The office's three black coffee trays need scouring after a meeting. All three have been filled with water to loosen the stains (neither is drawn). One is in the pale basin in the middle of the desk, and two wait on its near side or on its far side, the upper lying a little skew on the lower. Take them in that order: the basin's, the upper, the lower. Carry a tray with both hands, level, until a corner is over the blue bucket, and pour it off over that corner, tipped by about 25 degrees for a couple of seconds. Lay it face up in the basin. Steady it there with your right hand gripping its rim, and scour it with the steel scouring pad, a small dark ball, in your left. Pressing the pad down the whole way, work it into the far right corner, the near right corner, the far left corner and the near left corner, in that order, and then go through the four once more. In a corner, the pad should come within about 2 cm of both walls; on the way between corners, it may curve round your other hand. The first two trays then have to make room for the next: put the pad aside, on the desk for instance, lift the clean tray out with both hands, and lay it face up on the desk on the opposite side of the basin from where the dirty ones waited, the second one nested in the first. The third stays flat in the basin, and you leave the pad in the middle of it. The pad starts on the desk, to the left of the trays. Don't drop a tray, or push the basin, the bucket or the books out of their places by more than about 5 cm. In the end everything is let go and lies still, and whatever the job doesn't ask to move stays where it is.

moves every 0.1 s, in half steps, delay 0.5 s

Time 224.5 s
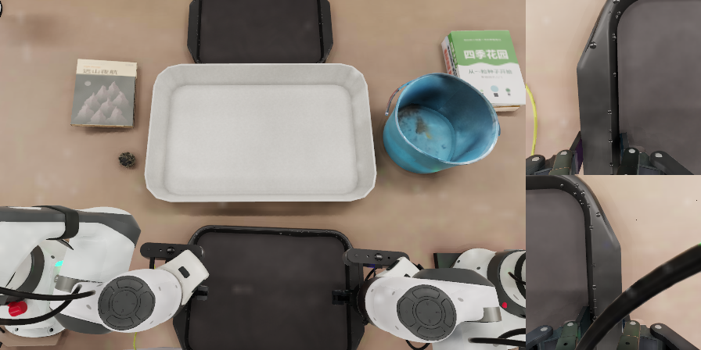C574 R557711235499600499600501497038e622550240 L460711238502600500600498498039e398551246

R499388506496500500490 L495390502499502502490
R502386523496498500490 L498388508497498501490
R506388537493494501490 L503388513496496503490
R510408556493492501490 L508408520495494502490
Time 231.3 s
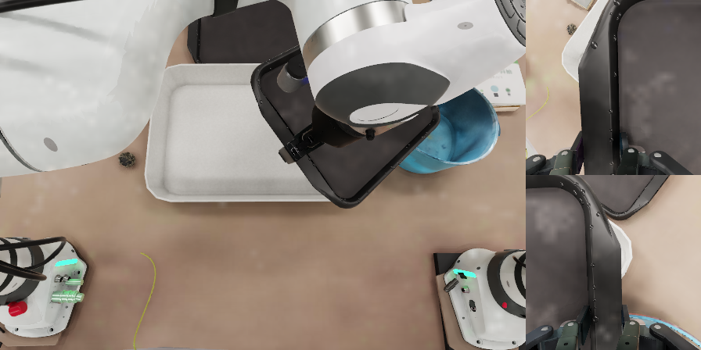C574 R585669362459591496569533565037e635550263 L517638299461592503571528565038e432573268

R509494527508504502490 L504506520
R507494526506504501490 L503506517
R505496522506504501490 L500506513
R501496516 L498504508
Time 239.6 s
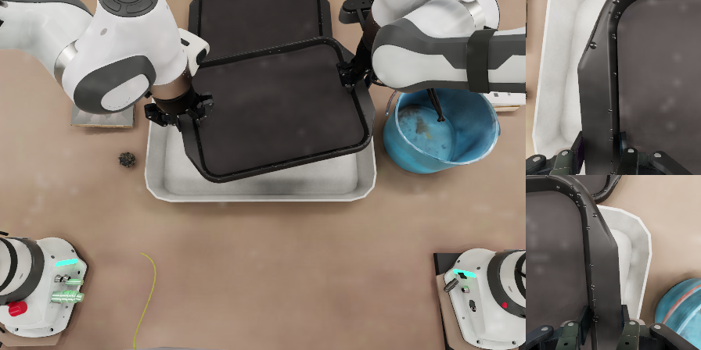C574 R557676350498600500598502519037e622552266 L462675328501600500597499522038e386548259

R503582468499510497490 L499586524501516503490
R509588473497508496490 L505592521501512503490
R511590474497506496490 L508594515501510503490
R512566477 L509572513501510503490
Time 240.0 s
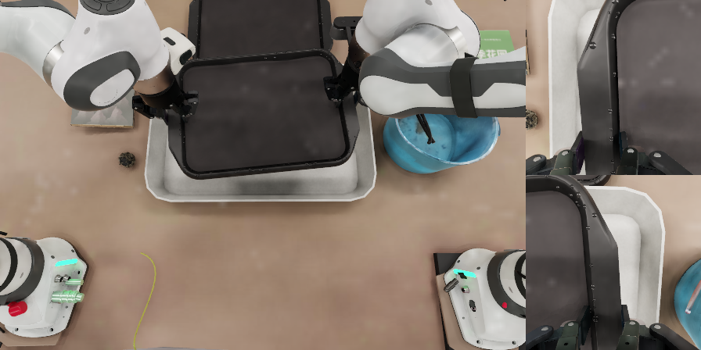C574 R551681343498600500600502507037e620553266 L454681333502600500600498510037e386549261

R513558478 L510564512501508503490
R514550476 L511554510501508503490
R514542476 L511546510499508502490
R514540476 L512544508499508502490
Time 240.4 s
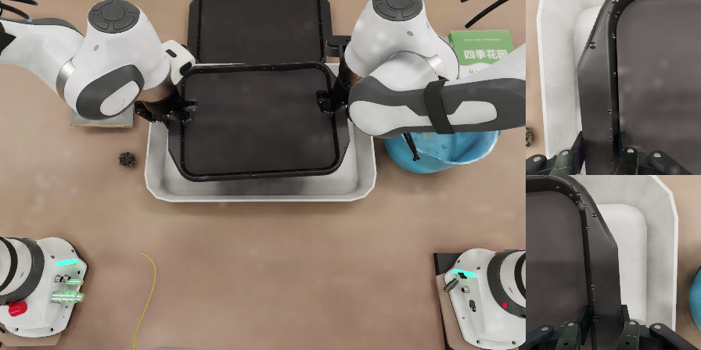C574 R549692341498600501600502503037e615555269 L452691335502600500600498506037e391551266

R514536476 L512542508499508502490
R516532477 L513538511501508503490
R516528477 L513534511501508503490
R518526478 L515532510499508502490
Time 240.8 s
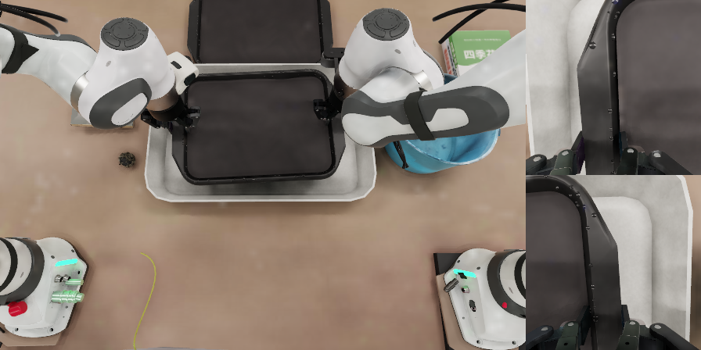C574 R549701341499600502600501502037e611558273 L452700336502600500600498505037e396553271

R518524478 L515532510499508502490
R518524478 L515532510499508502490
R519520480 L515528510499508502490
R519514480 L517524511499508502490
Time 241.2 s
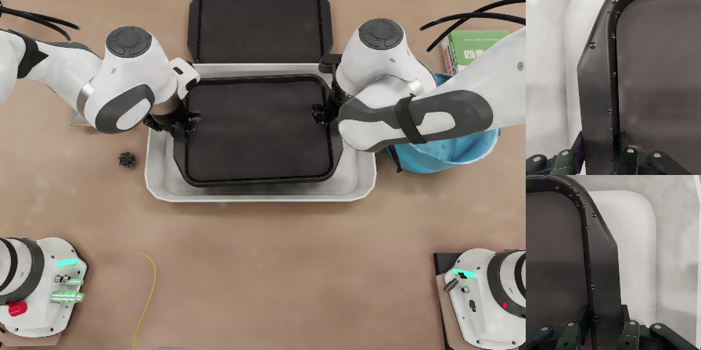C574 R549706341499600502600501502037e608560275 L451704335502600500600498505037e398555274

R519510480 L517518511499508502490
R519506480 L517516511499508502490
R519504480 L517514511499508502490
R519504480 L517514511499506502490
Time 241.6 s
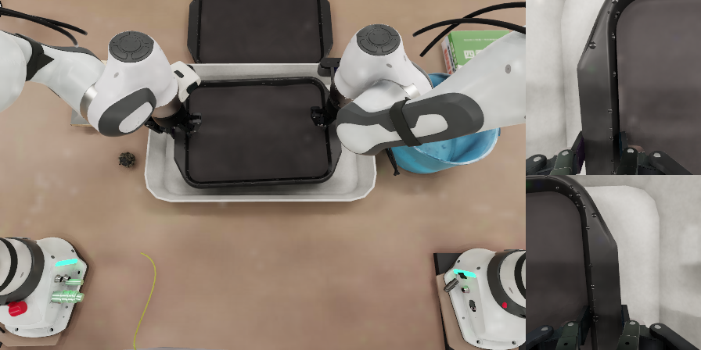C574 R549708341498600502600502502037e607561276 L451707335502600500600498505037e400556275

R518502482 L516512508
R512500484 L510510507
R507496486 L504506506
R502494487 L498502504
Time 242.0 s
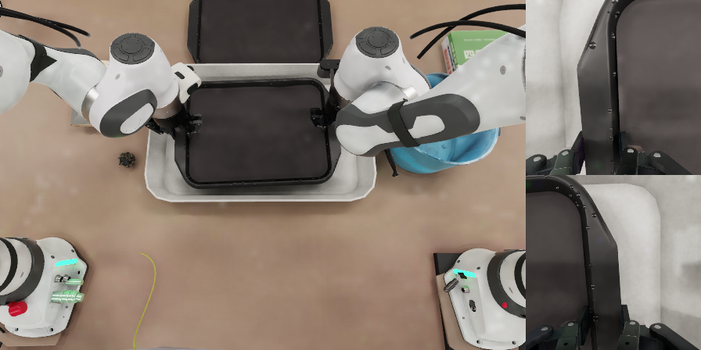C574 R549709341498600502600502502037e606561277 L451708336501600500600499505037e401556276

R496492489 L496500504
R495490491 L495498502
R495490491 L495498502
R497492492 L495498502
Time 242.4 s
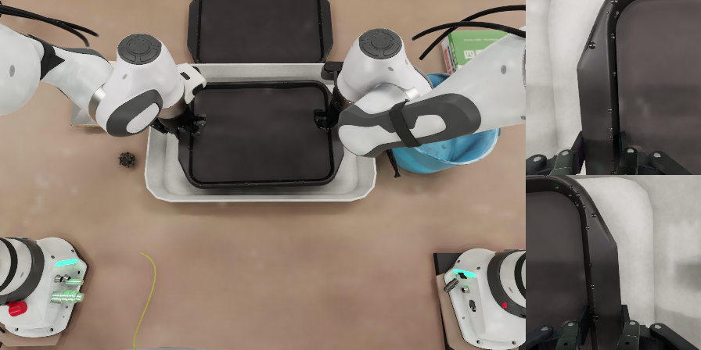C574 R551711340499600500600501500037e607561277 L454710336501600500600499503037e402557278

R496492494 L495498502
R497494496 L495498502
R498496499 L496498500
hold
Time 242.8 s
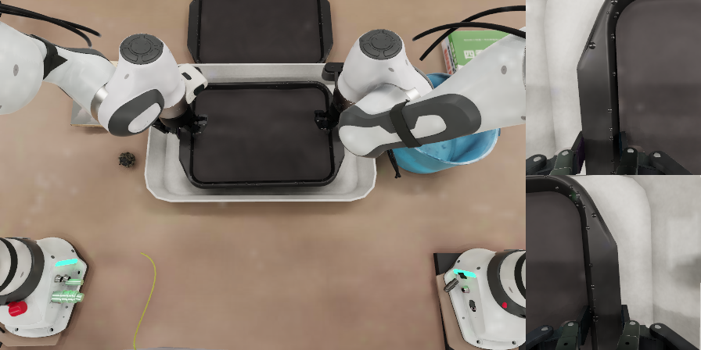C574 R552711339499600500600501499037e607561277 L454710336501600500600499502037e403558278

hold
hold
hold
R500508500 L498504499
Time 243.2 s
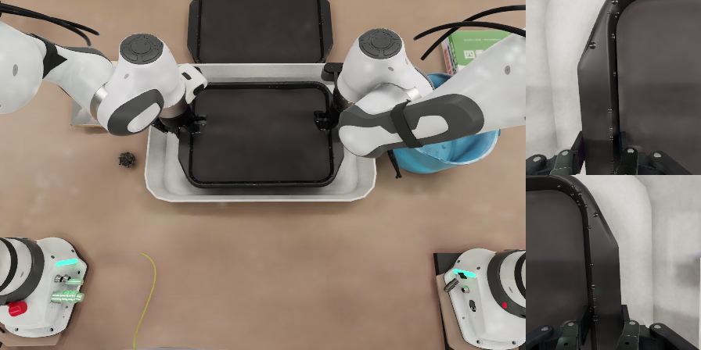C574 R551710338500600499600500500037e607561276 L453710337501600500600499501037e403558278

R500518500 L497512501
R500524500 L497516501
R502528501 L499522502
R502534501 L499524502
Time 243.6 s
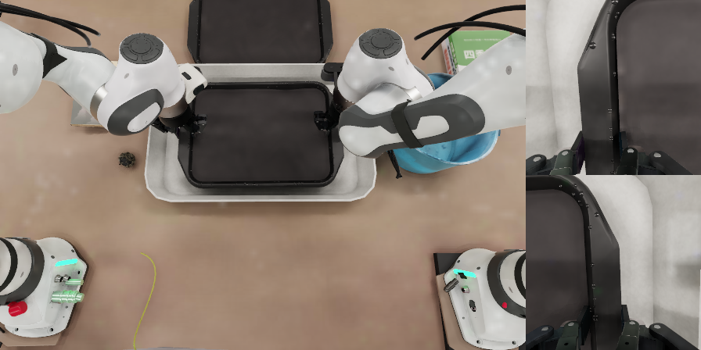C574 R551710338499600499600501501036e607561276 L453710337501600500600499501037e403558278

R501538503 L499528502
R502542505 L500528504
R504542506 L502528505
R505538507 L504524506503500499533
R505532507 L504520506503500499533
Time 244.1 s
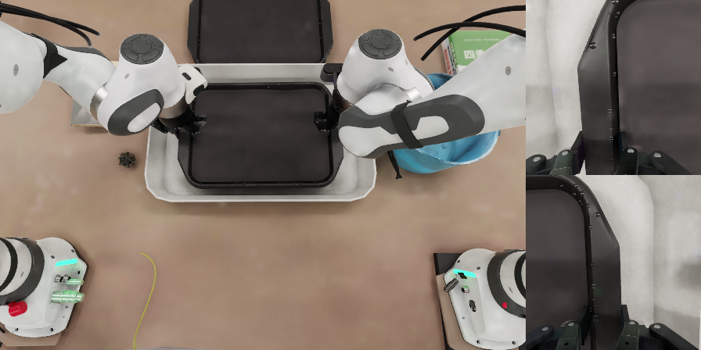C574 R551710338500600499600500501036e607561276 L453710336500600499600500501038e403558278

R505528507 L504516506504500497533
R504526511501502503466 L505512507504500497526
R504526511501502503466 L510510507504500496517
R504526511501502503466 L511508505504502496507
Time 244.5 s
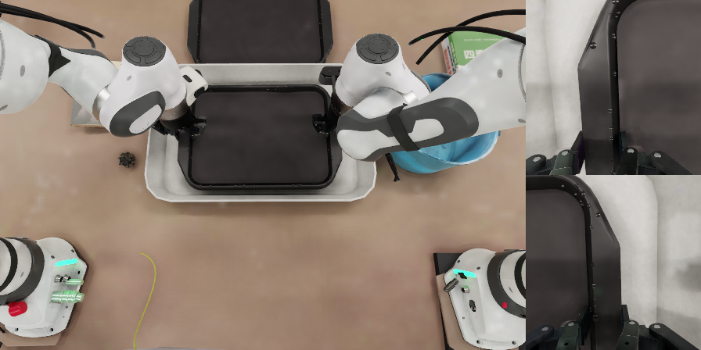C574 R551712337500600499600501502036e606562277 L453712336500600499600500501038e404559279

R502524510 L513508506504502496500
R501520507 L512508504
R501514507 L508506502
R500500500500500500490 L500500500500500500500
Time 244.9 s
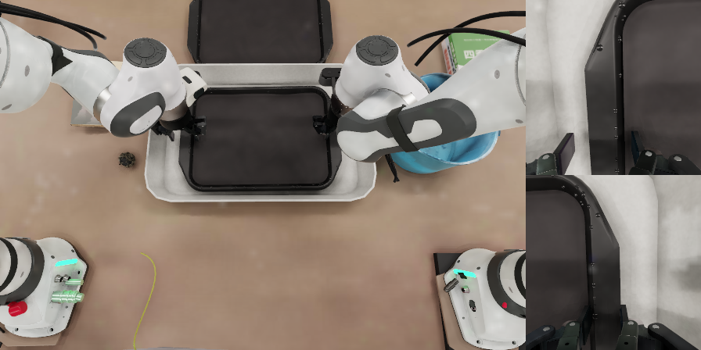C574 R551713337500600499600500502034e606562277 L452714336499600498600501502067e404559280

L500500500
hold
hold
hold
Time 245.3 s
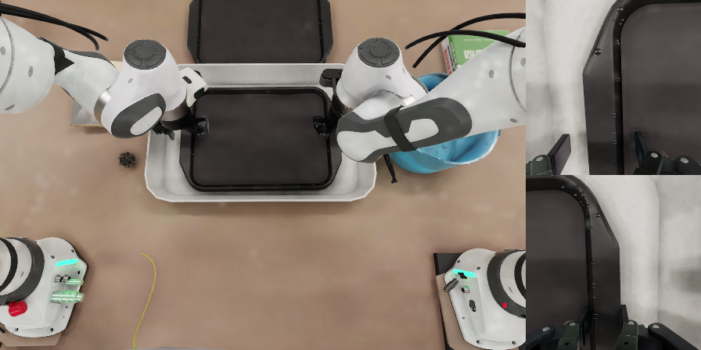C574 R551715338499600499600501502035e605563278 L452715337500600500600500502070e405560281

hold
hold
hold
hold
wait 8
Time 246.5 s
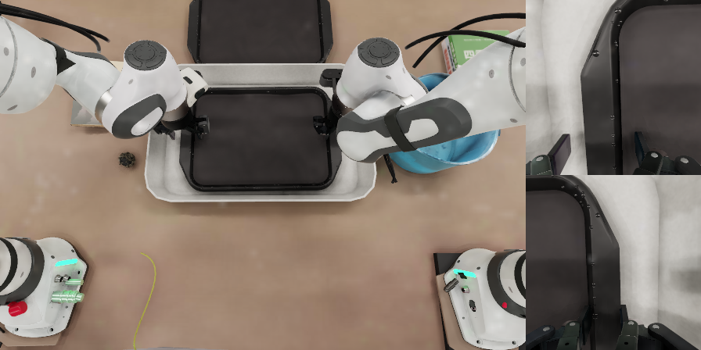C574 R551715338499600499600501502035e605563278 L453715337500600500600500502070e405560281

L500474500500500500492
L500448500501500498492
L493408496499494497494
L483374489499488497500
L461380480496474496500
L444396470495460493500
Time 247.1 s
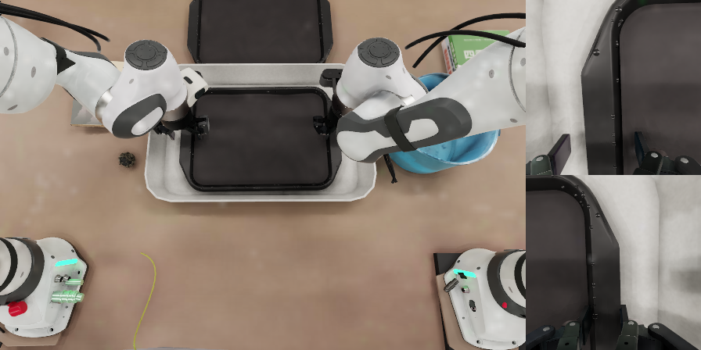C574 R551715338499600499600501502035e605563278 L453715337500600500600500502069e405560281

L426436459493452492500
L416468454491448491500
L412488452491446491500
L413494455491444491500
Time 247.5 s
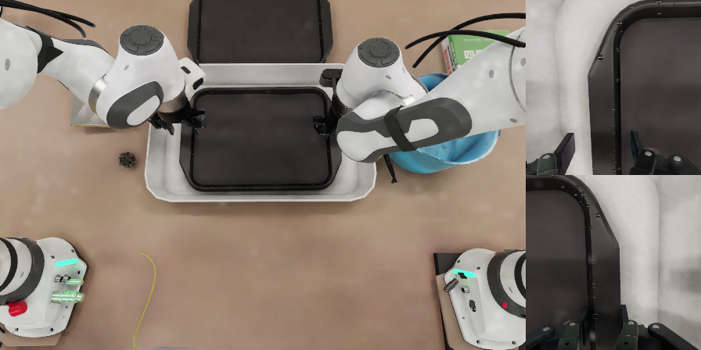C574 R551715338499600499600501502035e605563278 L452705338500600499600501505062e401556276

L417494456491444491500
L419492460493444492500
L421490461493444492500
L423488462495444493500
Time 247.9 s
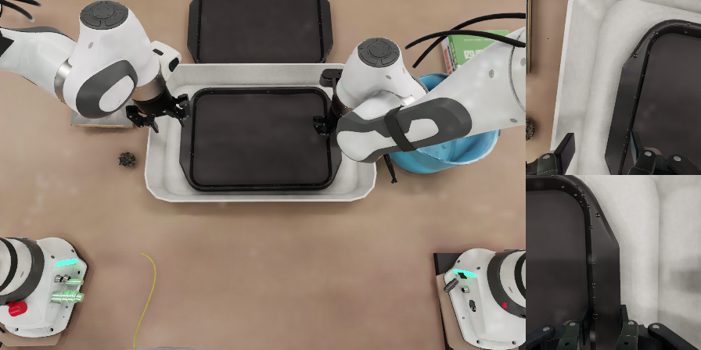C574 R551715338499600499600501502035e605563278 L444695335504600494596498528062e391551268

L423488462495444491500
L426488461495446491500
L444490470497460492500
L451498473499464493500
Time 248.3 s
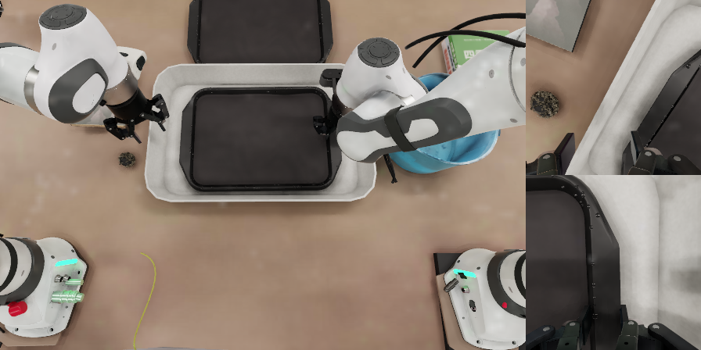C574 R551715338499600499600501502035e605563278 L434696331508599490587498550062e386549265

L458504477500468496500
L459508480500470496500
L467514486502476496500
L475518492505482498500
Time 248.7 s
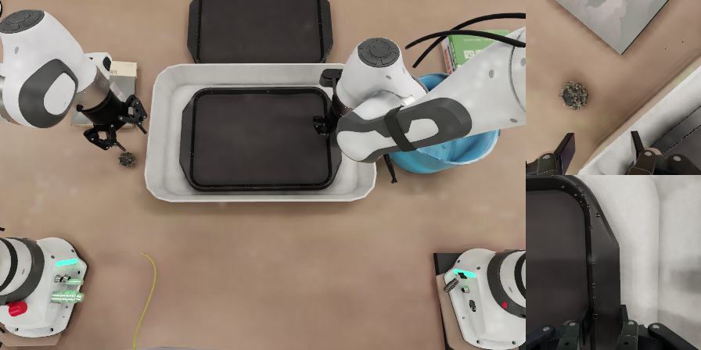C574 R551715338499600499600501502035e605563278 L423696326515598487568499573062e379548260

L479518497507488499500
L483520498506492501500
L484522501506494501500
L483526503506494501500
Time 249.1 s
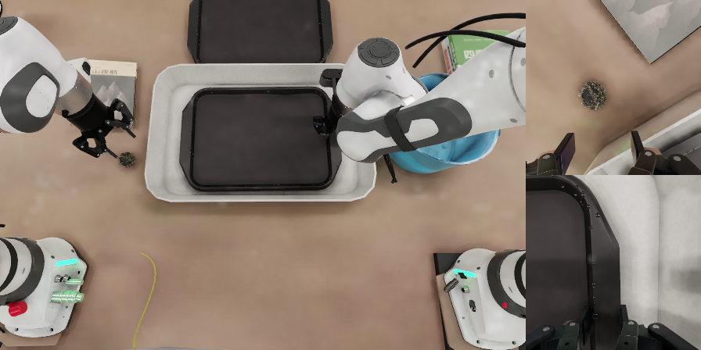C574 R551715338499600499600501502035e605563278 L417697323520597485556501583062e376547257

L483526503506496501500
L485522504508498502500
L487518505508500502500
L487512503508500502500
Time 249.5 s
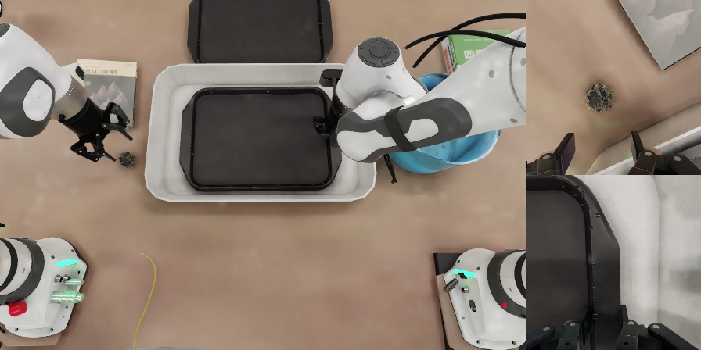C574 R551715338499600499600501502035e605563278 L416698321522597486551501586062e375548257

L489510504508500502500
L489508504508500502500
L489508504508500502500
L490508502505502503500
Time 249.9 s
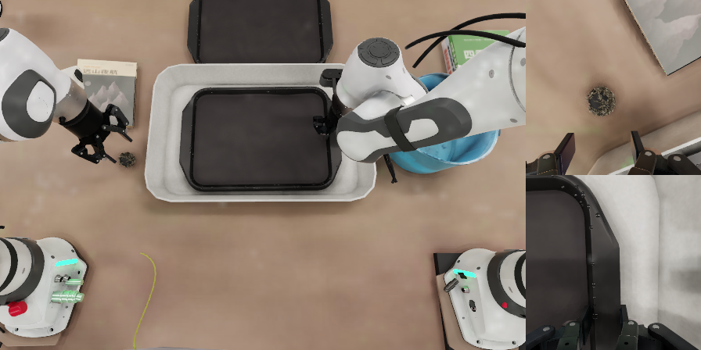C574 R551715338499600499600501502035e605563278 L415700321522596486549501587062e377548259

L493506501
L497502501
hold
hold
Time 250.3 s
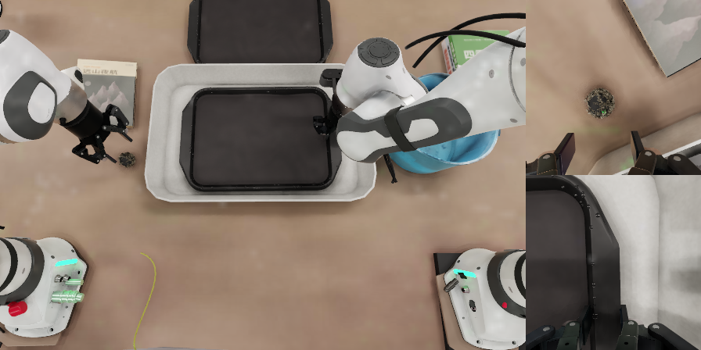C574 R551715338499600499600501502035e605563278 L415701322522597487549500587062e377548259

hold
L500518496
L499536493
L500536491
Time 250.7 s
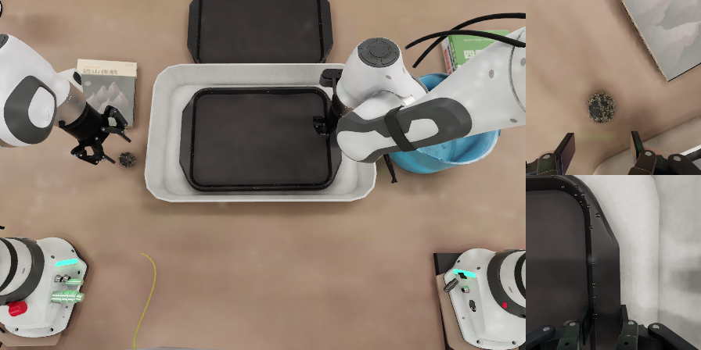C574 R551715338499600499600501502035e605563278 L414702322521597489549499587062e377548260

L497542492
L500540496
L500536500
L504530502
L505524507
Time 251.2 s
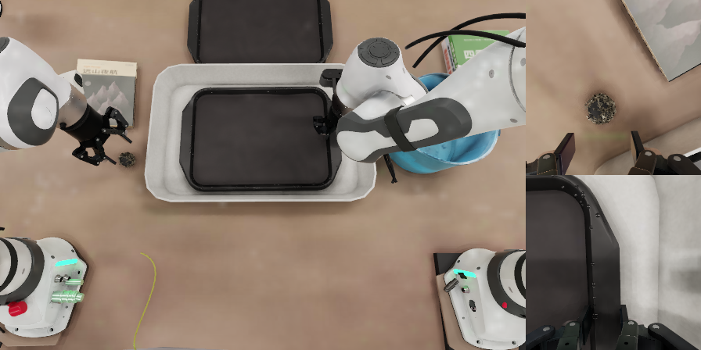C574 R551715338499600499600501502035e605563278 L414704321522597490549498587062e378548261

L509522509
L513518511
L513518511
L513518511
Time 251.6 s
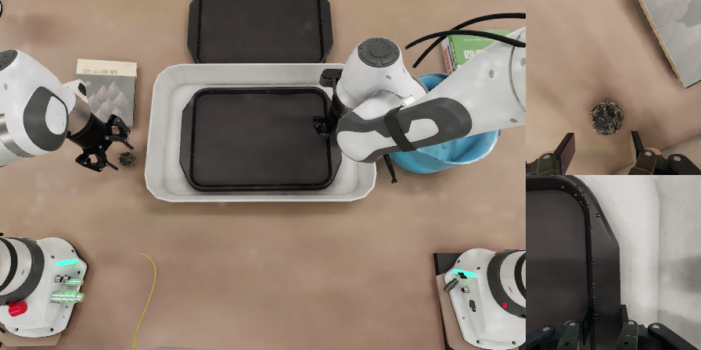C574 R551715338499600499600501502035e605563278 L413709319521597489549499587062e383549266

L513514511
L511510510
L513506509
L513502509
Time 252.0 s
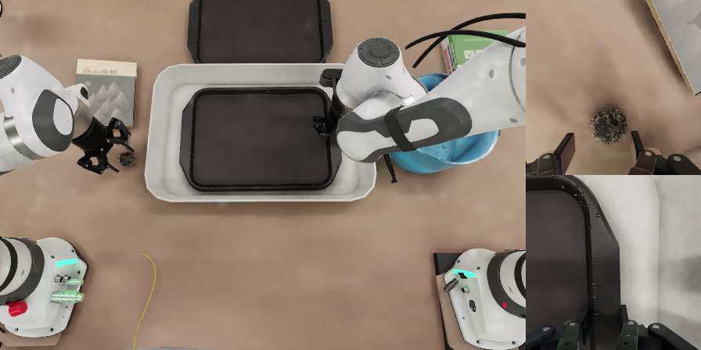C574 R551715338499600499600501502035e605563278 L412712319521597489549499587062e386550269

L513502509499498497494
L513502509499498497494
L510502507499498497493
L507502504
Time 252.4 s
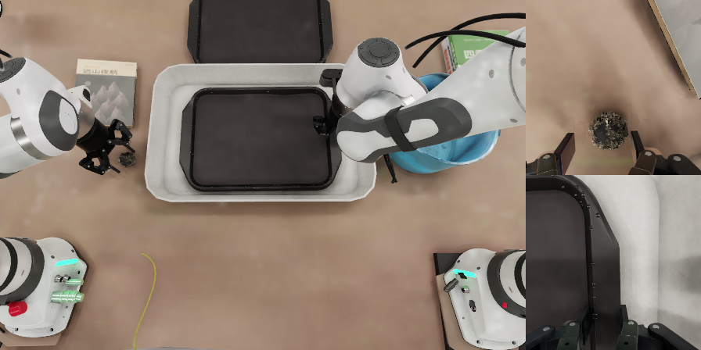C574 R551715338499600499600501502035e605563278 L412714319520597489550500587062e388551271

L504502502
hold
hold
hold
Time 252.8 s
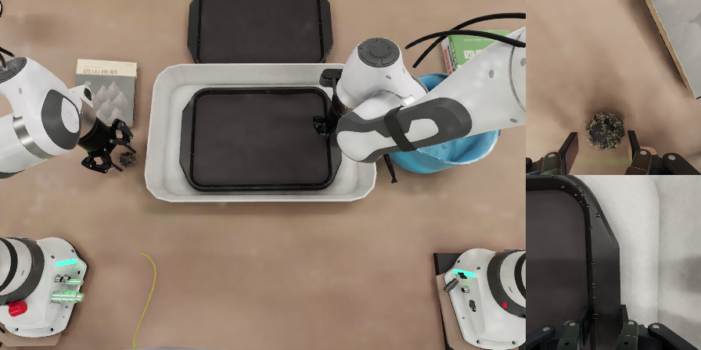C574 R551715338499600499600501502035e605563278 L413714320521597489549499587056e389551271

L499498497498500499460
L501498498498500499460
L502498496498500499460
L502498496500502500460
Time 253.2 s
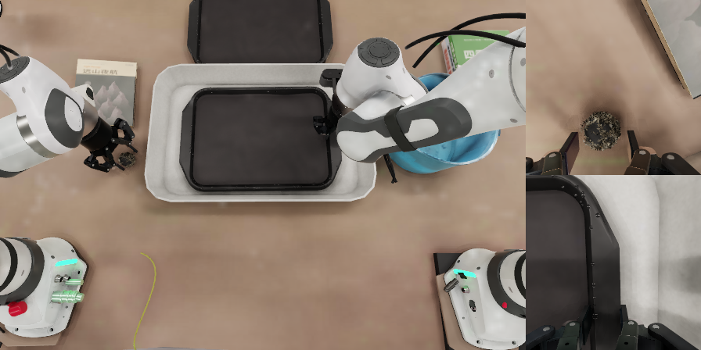C574 R551715338499600499600501502035e605563278 L414715320521597489549499587055e390552272

L502498496500502500468
L502498496500502500471
L499498497500500500471
L499498497500500500471
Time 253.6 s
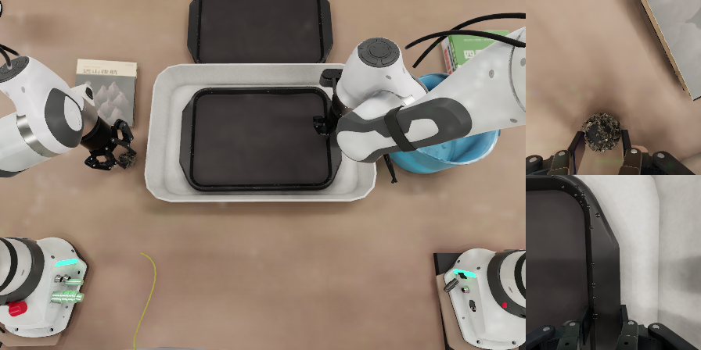C574 R551715338499600499600501502035e605563278 L413715320521597489549499587037e390552272

hold
hold
hold
hold
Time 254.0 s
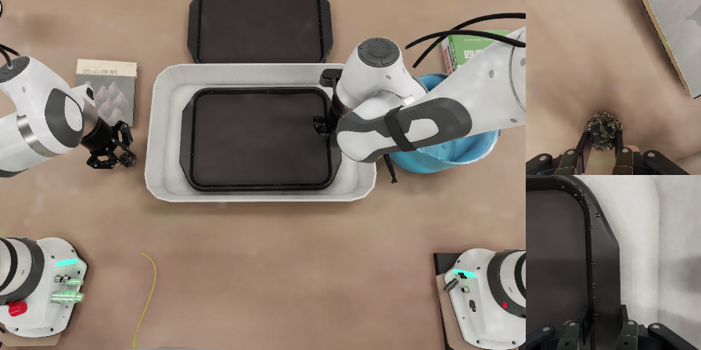C574 R551715338499600499600501502035e605563278 L414715320521597489549499587029e389552272

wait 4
L498472499
L498446499
L512408504
L523376507502492496490
L547384512501488494490
L564402516502486492490
L574428517501486494490
L562458515501490498490
L572478522500490500490
